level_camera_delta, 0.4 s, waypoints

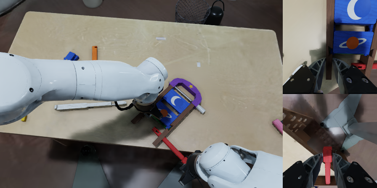R 153 725 76, -13 98 14, -73 0 -69, 22. L 9 720 252, 0 100 -1, 72 -1 -70, 16. Camera 745, 0 91 41, 100 0 0

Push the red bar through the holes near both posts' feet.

R518499484500500500478 L500500500500500500484
